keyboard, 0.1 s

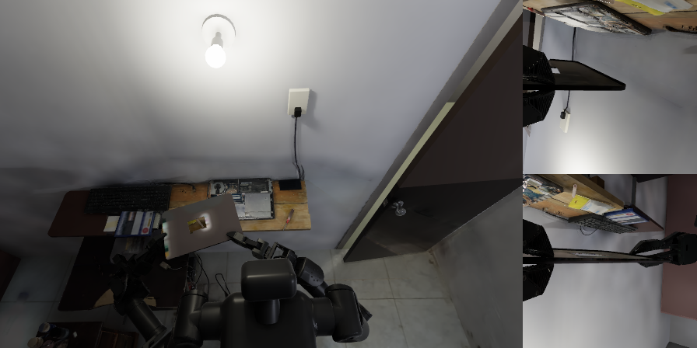R -149 1032 406, -89 0 45, -1 -100 -2, 7. L -416 1047 408, 61 -18 78, -30 -95 1, 7. Camera 1206, -2 83 56, 100 2 0

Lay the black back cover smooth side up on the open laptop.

R> x7 L> z36
